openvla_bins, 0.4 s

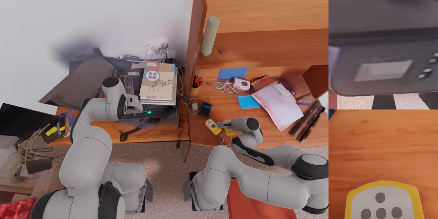R 446 106 1227, -11 10 99, 99 -1 11, 61. L -213 26 965, 2 50 87, 100 -2 -1, 78. Camera 1153, -2 -49 -87

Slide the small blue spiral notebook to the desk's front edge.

128 123 120 128 128 128 255 128 128 128 128 128 128 254
